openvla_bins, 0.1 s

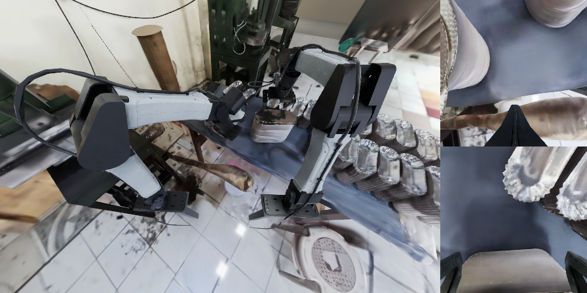R 275 -212 630, 5 32 95, 100 6 -7, 98. L 52 -54 572, 30 25 92, 73 57 -39, 0. Camera 545, -2 -55 -83

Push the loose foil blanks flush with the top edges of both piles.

120 126 131 127 130 128 145 117 132 126 126 129 129 0
